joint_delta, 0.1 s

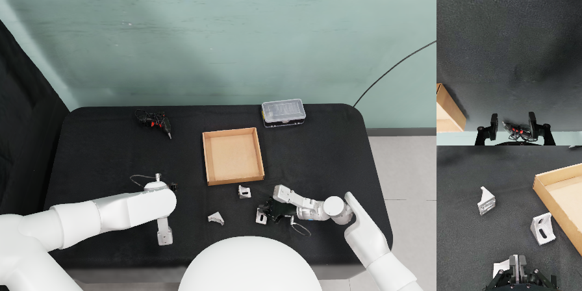R joints 23 47 -39 -89 21 11 49, 421 -106 48, 23 79 -57, 97 -25 3, 6. L joints -105 44 130 -107 38 -1 -52, 481 217 99, 49 7 -87, -14 99 0, 46. Camera 36 39 1186, 48 0 -88, -1 -100 -1

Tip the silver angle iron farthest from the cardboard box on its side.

R541505478468462556516494 L504518490503518475507501
